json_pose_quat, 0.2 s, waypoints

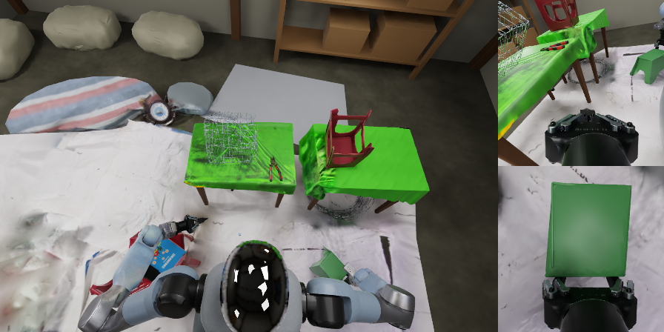R 130 -548 157, 3 3 -100, 72 -69 0, 77. L 349 247 475, 46 -72 -52, -89 -37 -28, 0. Camera -4 18 1773, 47 2 -88, 7 -100 1
{"right": {"position": [0.130, -0.548, 0.157], "rotation": [0.007, -0.920, -0.392, -0.018], "gripper": 0.077}, "left": {"position": [0.349, 0.247, 0.475], "rotation": [0.160, 0.686, -0.538, 0.464], "gripper": 0.000}}

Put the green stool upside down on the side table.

{"right": {"position": [0.148, -0.513, 0.158], "rotation": [0.010, -0.920, -0.390, -0.023], "gripper": 0.078}, "left": {"position": [0.349, 0.248, 0.475], "rotation": [0.161, 0.685, -0.538, 0.463]}}
